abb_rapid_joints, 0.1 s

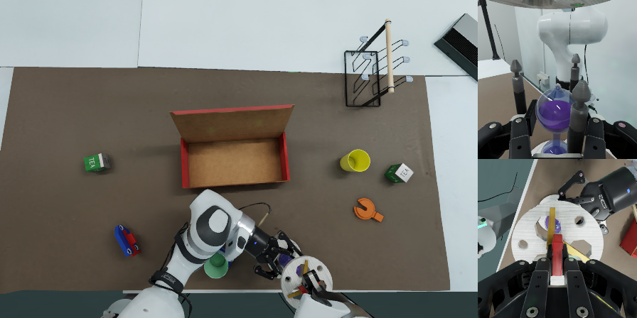R joints 42 -41 1 -138 0 99 -70, 246 -169 295, 1 2 -100, 91 41 2, 13. L joints -73 22 27 -122 -97 91 142, 244 -165 148, -59 -80 -11, -80 60 0, 53. Camera 458 11 882, 15 -2 -99, 1 -100 2
T_ROB_R: MoveAbsJ [41.9,-41.4,0.9,-138.3,0.2,99.0,-70.3], vmax, fine, tool0;
T_ROB_R: g_MoveTo 13.0;
T_ROB_L: MoveAbsJ [-72.6,22.2,27.0,-122.1,-96.6,91.4,141.7], vmax, fine, tool0;
T_ROB_L: g_MoveTo 52.6;

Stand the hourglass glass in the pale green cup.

T_ROB_R: MoveAbsJ [39.6,-37.3,-3.3,-132.4,-3.2,96.0,-76.2], vmax, fine, tool0;
T_ROB_R: g_MoveTo 0.5;
T_ROB_L: MoveAbsJ [-73.3,18.4,27.6,-122.9,-95.0,92.7,138.8], vmax, fine, tool0;
T_ROB_L: g_MoveTo 12.0;
